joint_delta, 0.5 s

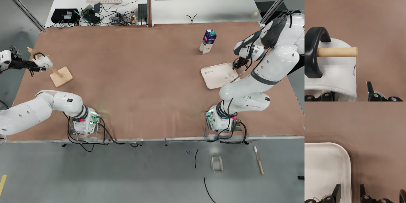R joints -22 13 -7 -143 4 157 -44, 411 -756 34, 0 -1 -100, 21 -98 1, 30. L joints -12 -42 65 -142 2 112 81, 290 774 264, 30 -51 -81, -64 -73 22, 41. Camera -297 -16 1061, 37 1 -93, -2 -100 -2

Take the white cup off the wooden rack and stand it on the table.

R497490500511509476484506 L507500497497500502503460
